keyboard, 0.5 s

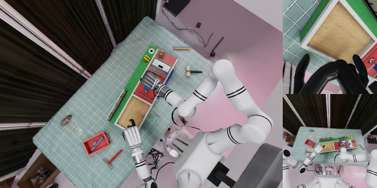R 43 933 211, 0 100 0, -87 0 49, 56, tips -26 85 130, -44 130 153, -31 77 82, -45 76 74, -65 69 67. L -64 957 -53, 12 93 36, -18 -33 92, 83, tips 26 79 135, 43 149 147, 39 79 96, 49 70 65, 58 73 48. Camera 1123, -1 99 15, 100 1 0

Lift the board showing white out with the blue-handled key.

R> a19 f25 s25 z5 L> z6
